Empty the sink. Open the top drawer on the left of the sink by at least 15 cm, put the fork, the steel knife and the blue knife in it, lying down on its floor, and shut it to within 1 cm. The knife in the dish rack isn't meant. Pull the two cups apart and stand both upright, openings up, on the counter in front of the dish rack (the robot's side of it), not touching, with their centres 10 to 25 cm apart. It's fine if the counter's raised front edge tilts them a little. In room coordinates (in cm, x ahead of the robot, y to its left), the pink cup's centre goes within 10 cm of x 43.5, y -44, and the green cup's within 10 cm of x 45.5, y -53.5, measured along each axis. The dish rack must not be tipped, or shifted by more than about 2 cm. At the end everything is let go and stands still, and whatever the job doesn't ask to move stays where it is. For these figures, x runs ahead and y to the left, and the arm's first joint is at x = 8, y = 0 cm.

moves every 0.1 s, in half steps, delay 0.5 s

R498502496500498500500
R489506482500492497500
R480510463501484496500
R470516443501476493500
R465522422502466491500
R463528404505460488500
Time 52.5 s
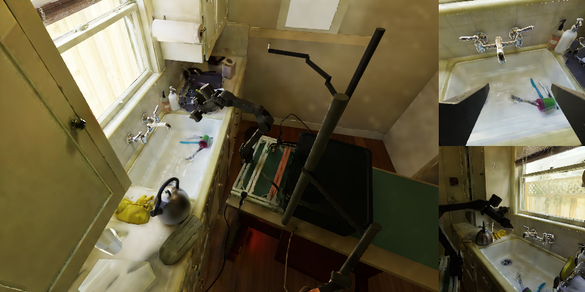C547 R468699495431565531543503590087

R466530386505454488500
R470536370506448487500
R479540354508442485500
R494542340508438485500
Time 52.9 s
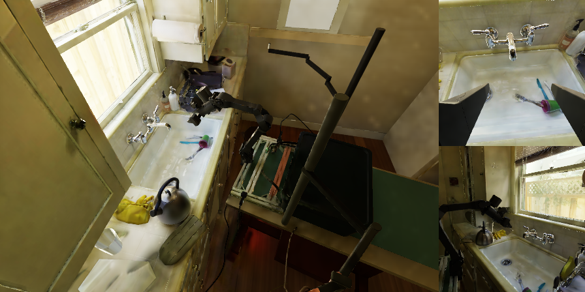C547 R462702485430568520528501596087

R509544333508434485500
R526546326511432485500
R545548325512430487500
R564546328514430488500
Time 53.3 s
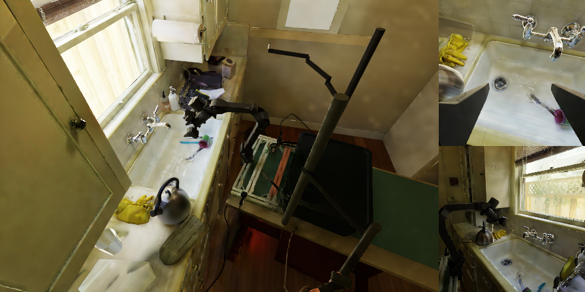C547 R456709459433574498492495600087

R581546336514428491500
R599548344514428491500
R612546359512430492500
R621544375514432494500
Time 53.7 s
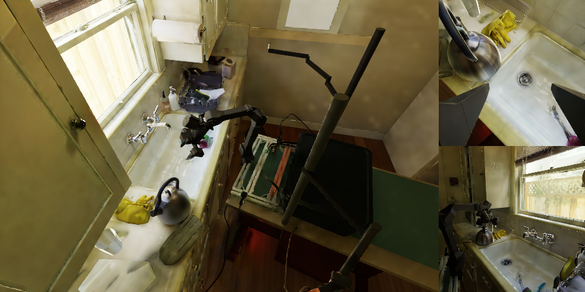C547 R460718424447581474447492584087

R629542393514434494500
R627538410513438495500
R625536427511444497500
R619532443510448498500
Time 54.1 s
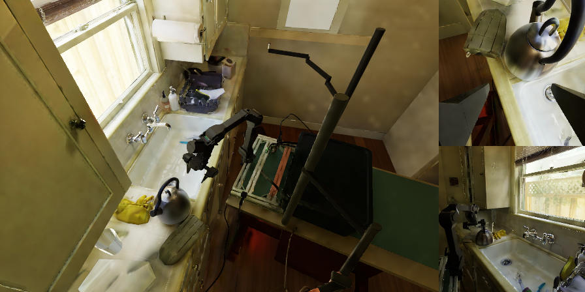C547 R478728392469587461412490547087

R608528458510454498500
R592524470508462500500
R575518479506470500500
R553514486504478498500
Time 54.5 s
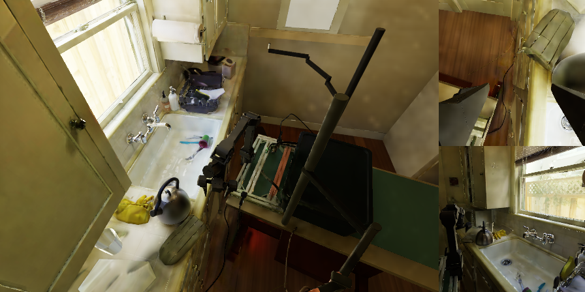C547 R504735372490591460400491505087

R531508493503486500500
R511504497
hold
hold
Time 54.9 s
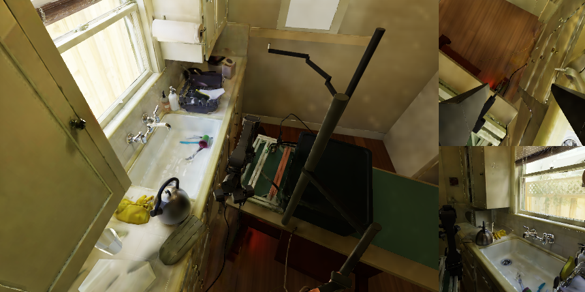C547 R523740365501593464403493477087

hold
hold
R497502494
R486508479499494507500
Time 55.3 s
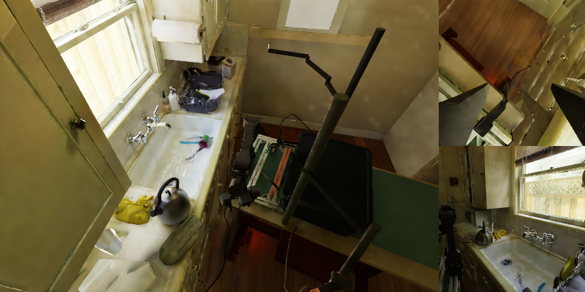C547 R527741364504594465405493471087

R473518459497488516500
R457532440495480523500
R443544423497476527500
R432556414499472534500
R428568407500470538500
R421580409502470542500
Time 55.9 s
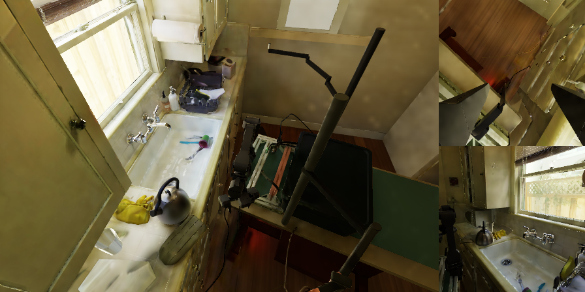C547 R525743360501594465406489467087

R419592410504468544500
R418600418506468544500
R420606427509470543500
R428608440511472542500
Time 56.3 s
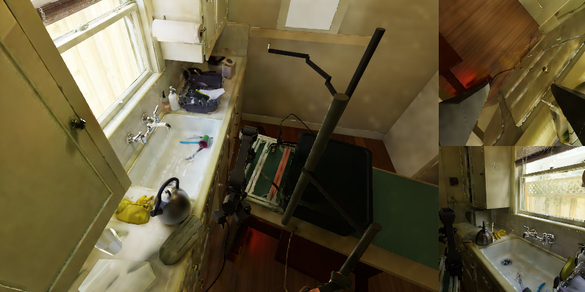C547 R512755344488592462419469451087

R434604454510474539500
R442600466513476536500
R449588476513480531500
R462574485511484526500
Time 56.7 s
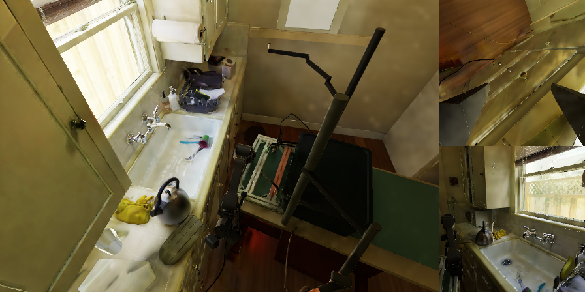C547 R497775327470587461444451433087

R473554491508490518500
R486532495503494511500
R494512497
hold
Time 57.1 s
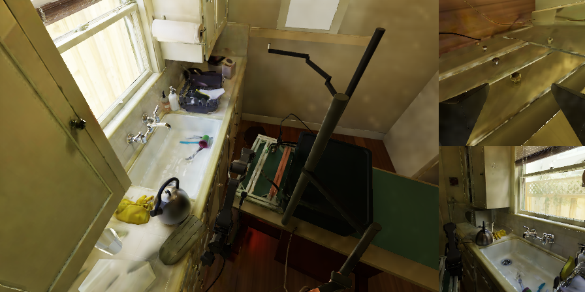C547 R486796320456581462470446421087

hold
hold
hold
R493506496500500500495
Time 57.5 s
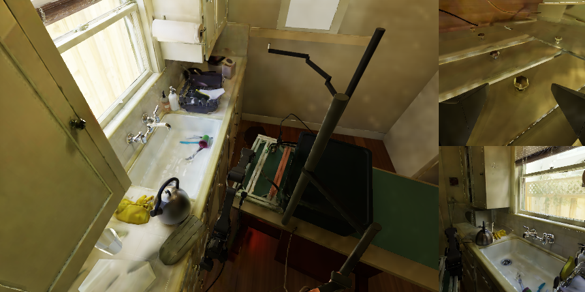C547 R483804319451578461479446418087

R485514492500500500495
R483516490500500500491
R483518490500500500491
R485516489500500500491
R485518489500500500491
R484516488500500500491
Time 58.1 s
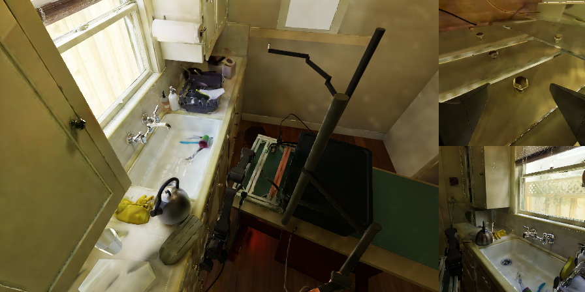C547 R481805318450578462479446418078

R484516488500498500491
R490508493500498500491
R497502497
R500502500500500500491
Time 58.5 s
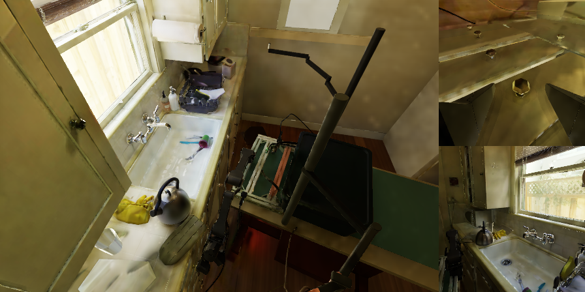C547 R478808316450578462479446418057

R503500497500500500491
R501500499500500500491
R500500500501500499491
R501502501500500500491
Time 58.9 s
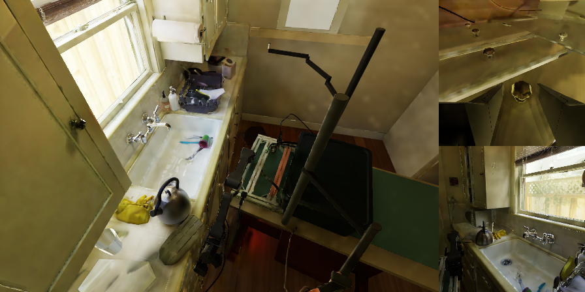C547 R476811315451578462479447418053

R500500500500500500500
R500500500500500500500
R501502499
hold
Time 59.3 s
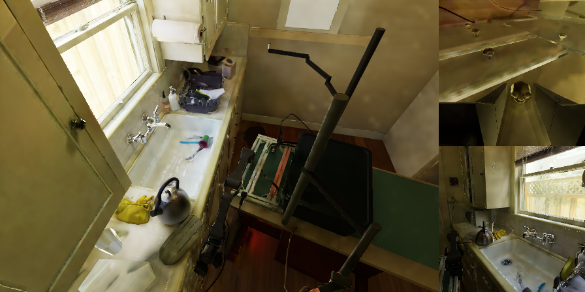C547 R476810315450578461480446418028

R499504501
hold
R501504501500500500495
R499500501500500500495
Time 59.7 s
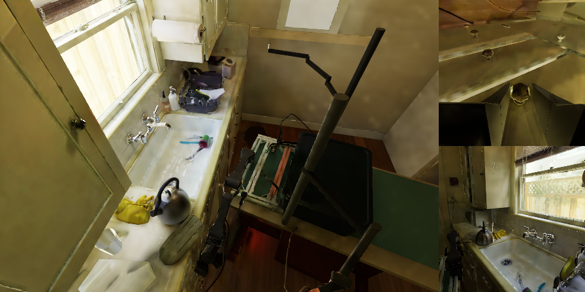C547 R476811315451577460480446418027

R499504501501500499495
R500502500500500500505
hold
R513502498
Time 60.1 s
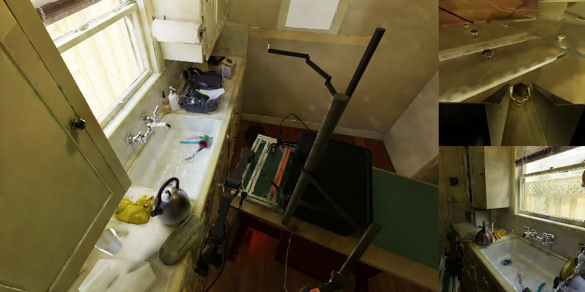C547 R476811315450577461480446418027

R524502495
R529502494500498497500
R536502493
R534502493
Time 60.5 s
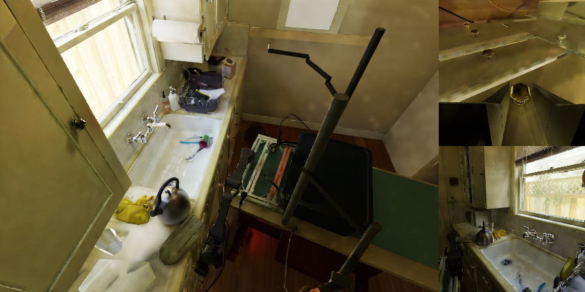C547 R476811315450577461480446418026

R534502493500498497500
R532502494
R535502494
R536502493500498497500
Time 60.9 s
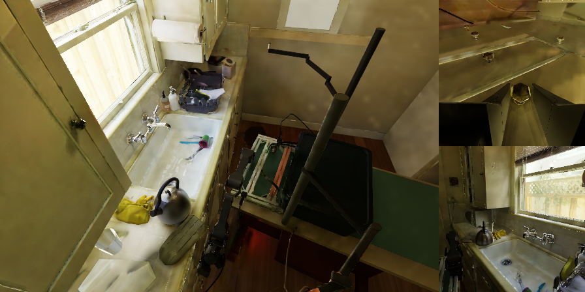C547 R481811314451577460480446419026

R534502493
R534502493500498497500
R532502494
R535502494498498496500
